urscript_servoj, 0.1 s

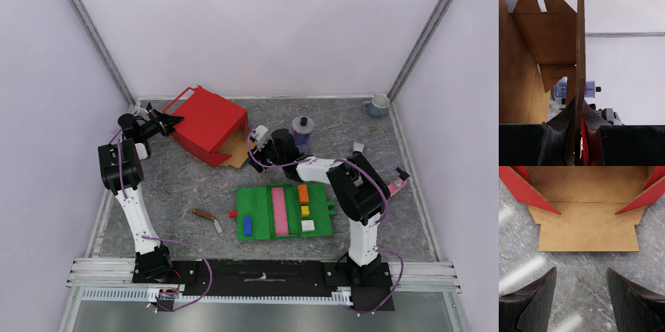R joints 33 113 62 22 -18 -10, 403 19 68, 52 72 -46, 81 -59 0, 55. L joints 18 137 81 56 66 -89, 539 301 125, 67 -75 -1, -1 -2 100, 2. Camera -153 -5 970, 50 4 -87, 2 -100 -4
servoj([0.5756, 1.9757, 1.0829, 0.3824, -0.3094, -0.1780]) # right
rq_move(92) # right
servoj([0.3160, 2.3986, 1.4219, 0.9726, 1.1565, -1.5450]) # left
rq_move(248) # left

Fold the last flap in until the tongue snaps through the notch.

servoj([0.5755, 1.9861, 1.0517, 0.4094, -0.3290, -0.1787]) # right
rq_move(91) # right
rq_move(255) # left
